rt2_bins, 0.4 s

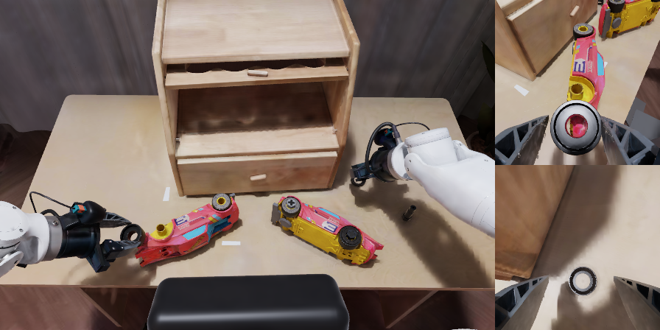R 537 -315 63, 48 21 -85, 33 -94 -5, 65. L 336 228 141, 36 -61 -71, -86 -50 0, 47. Camera -4 2 853, 58 -2 -81, -2 -100 1

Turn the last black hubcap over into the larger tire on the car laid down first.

0 132 128 124 123 126 128 63 128 128 128 128 128 128 251
